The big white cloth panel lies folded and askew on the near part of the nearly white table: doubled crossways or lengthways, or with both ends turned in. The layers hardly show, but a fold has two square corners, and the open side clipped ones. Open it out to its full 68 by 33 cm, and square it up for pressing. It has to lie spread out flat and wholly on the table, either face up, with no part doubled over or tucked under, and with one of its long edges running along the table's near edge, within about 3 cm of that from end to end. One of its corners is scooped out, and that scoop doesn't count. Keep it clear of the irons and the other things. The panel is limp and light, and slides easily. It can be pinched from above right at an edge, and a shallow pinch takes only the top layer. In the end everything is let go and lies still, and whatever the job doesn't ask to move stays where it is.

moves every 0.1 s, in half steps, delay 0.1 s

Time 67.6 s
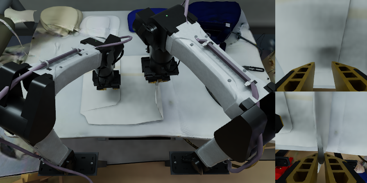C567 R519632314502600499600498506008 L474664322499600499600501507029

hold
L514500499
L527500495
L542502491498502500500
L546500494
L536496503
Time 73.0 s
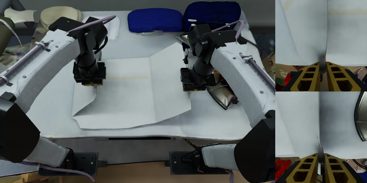C567 R550646311502600498600498499008 L463641317497600495600503505008

R496504491 L433434508511506494492
R494504491500500500492 L437440509509506494492
R490504488 L433444508511508494492
R488504488500502500492 L430448507513508496492
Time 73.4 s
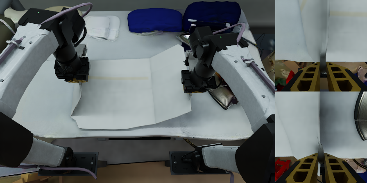C567 R551646309502600498600498499008 L451634316498600495600502505008

R487502492 L442454506513508496492
R486502489500502500492 L438456505513508496492
R484504487 L428458503511508496492
R486504489 L440462503511508498492
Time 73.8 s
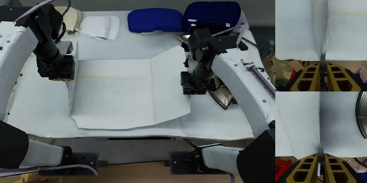C567 R549646308502600498600498497008 L439631316499600496600502505008

R486504489500502500492 L438468505511510498492
R484504487 L432472504511510498492
R486504489 L440474503511506498492
R486504489498502500492 L438482505509508498492
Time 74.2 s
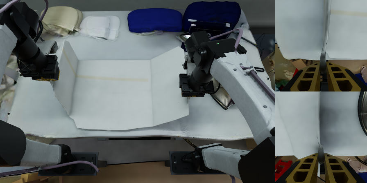C567 R548646306502600499600498496008 L428630315499600497600502504008

R486504487 L432488504507508497492
R488504490 L442488504507506497492
R488504490500502500492 L439498509505508497492
R486504489 L430508514505508497492
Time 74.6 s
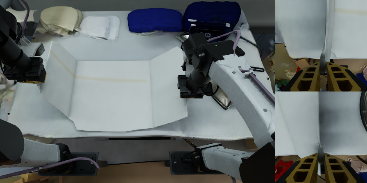C567 R547646305502600499600498495008 L420630313499600497600501503008

R488504490 L441506514503506496492
R489504492498502500492 L441514512505508497492
R490504490 L439522513507508497492
R489504492 L447520511505506497492
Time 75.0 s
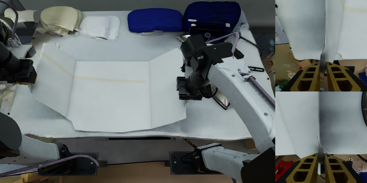C567 R546646303502600499600498493008 L408633314498600498600502502008

R496510491498502500492 L451536503501506496492
R500518490 L449550503501506496492
R501516492 L458544498499504494492
R512528492498500500492 L462554495497502493492
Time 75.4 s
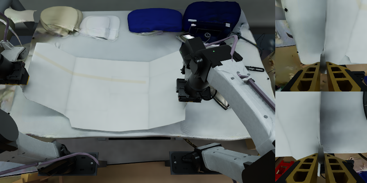C567 R546648301502600498600498492008 L400640315498600499600502500008

R522542492500502500492 L462562499499502494492
R520538491 L470554497499502494492
R522544492 L475562493497502493492
R525552496 L474568497499502494492
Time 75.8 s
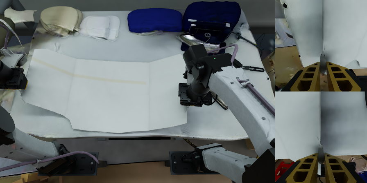C567 R549654301502600499599498489008 L394649315498600499600502499008

R521544494 L478558496499500494492
R516544493496496499492 L485560491498500491492
R511544498 L489556496499500494492
R509546494496498499492 L489558496499500494492
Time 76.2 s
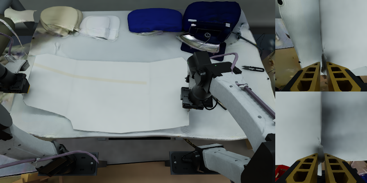C567 R552661300502600500599498488008 L391658315497600499600503498008

R507536493 L495546493498500491492
R505536495494498499492 L495538493499500494492
R505536497 L497532495
R503534494494498499492 L499532496499500494492
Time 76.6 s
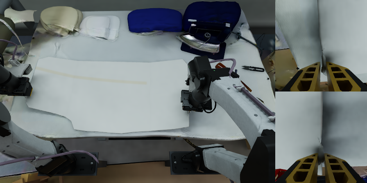C567 R553666300502600501599498488008 L390664315497600499600503497008

R503530494494498499492 L499532494498500491492
R503528496 L499530496499500494492
R503528494494498499492 L499528494499500494492
R503528496494498501492 L499526494499500494492
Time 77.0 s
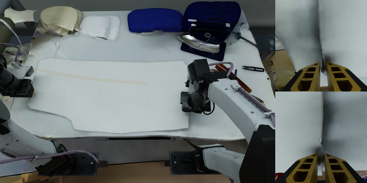C567 R553668300502600500599498487008 L390667315498600499600502498008

R503526496494498501492 L499526494499500494492
R501520496494498499492 L499520494499500494492
R501516496 L499514494499500494492
R501512496 L499510496499500494492
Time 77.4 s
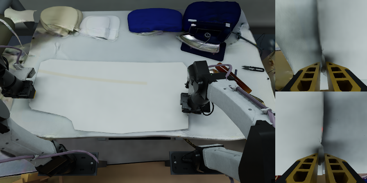C567 R554671299501600500599499487008 L390670315498600499600502498008

R501512496 L499510496499500494492
R500512498 L499510496499500494492
R500512498 L498506498
R500508498
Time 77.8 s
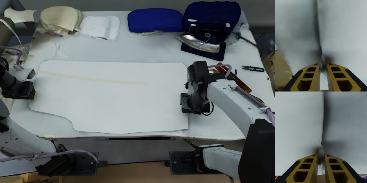C567 R554672299501600499599499487008 L389671314499600497600501498008

R500504498
hold
hold
L499498504
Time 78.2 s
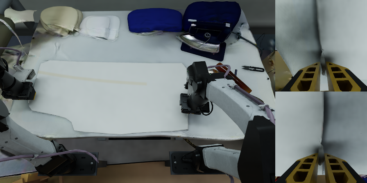C567 R554672299501600498599499487008 L389671314500600498600500498008

L499496504
L499496504
L499496504
L499496506
R501504494 L498500502
R502506490 L498502500
R502504490 L500502498
R501500494 L501502496
L499502496
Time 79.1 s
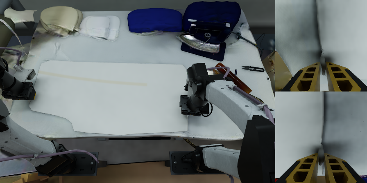C567 R554673298501600497599499487008 L390671314500600498600500497008

R500496500 L499502496
R500496500 L499502496
R500496500 L499502496
R500496500 L499502496
R502496500 L499502496
L501502496
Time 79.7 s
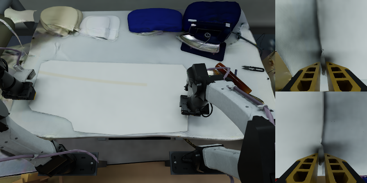C567 R554673298501600497599499487008 L390671314501600498600499497008

L501502496
hold
hold
hold
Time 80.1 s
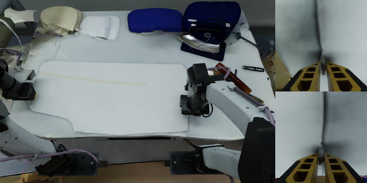C567 R554673298501600498599499487008 L390672314501600498600499497008

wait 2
R500500500500500500514 L500498502502500500514
R500500500500500500511 L500498502502500500511
R500500500500500502508 L500498500502500500508
hold
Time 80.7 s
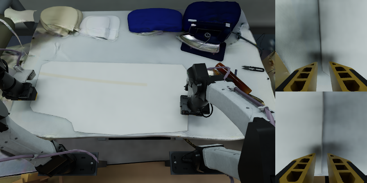C567 R554673298502600498599498489019 L389672314501600498600499497019

R496500499
R496500501 L500496500
R496484499 L500480500
R496470499 L500466500
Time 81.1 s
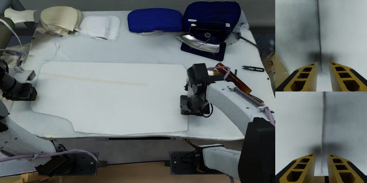C567 R554673297502600498599498490019 L390672314501600498600499497019

R493438507 L501436504
R490414521508502501500 L500414510
R478392533514504503500 L506390521507500505500
R466386532512504502500 L516380525509500508500
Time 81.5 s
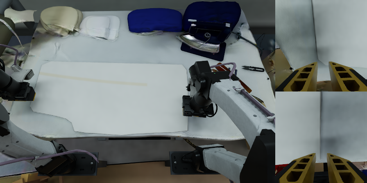C567 R554662294503600494599497490019 L392662311503600495600497498019

R450390529512504502500 L536386527509502508500
R442398528512506502500 L552394528509502508500
R443414522509508504500 L557412525507502505500
R445426521509510504500 L553426524507500505500
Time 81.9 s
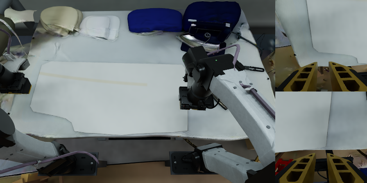C567 R546646296503600496600496492019 L400645312502600496600498497019

R462454517506510503500 L531452522506498503500
R477476516504508503500 L515472519506498503500
R488490512502508502500 L503482517
R490492512 L503486515
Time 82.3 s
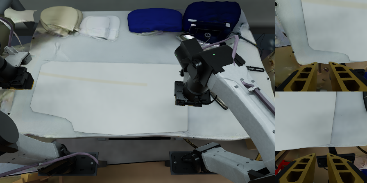C567 R543642297503600498599497489019 L403641312501600497600499499019

R490490512 L503486515
R490490512 L503486515
R492492509 L502488513
R495496505 L501492508
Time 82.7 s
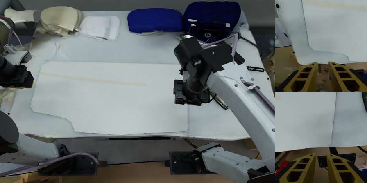C567 R542641298502600499599497488019 L404640314500600499600500498019

R498498502 L501496504
hold
hold
hold
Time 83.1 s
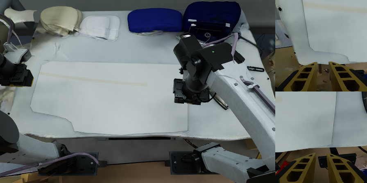C567 R542640298502600499599498487019 L404639314500600499600500498019

hold
hold
hold
hold
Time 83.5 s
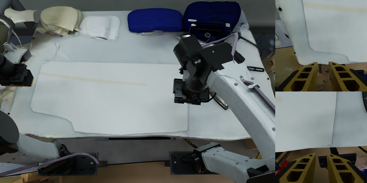C567 R542640298502600499599498487019 L404639314500600500600500498019

hold
hold
hold
hold
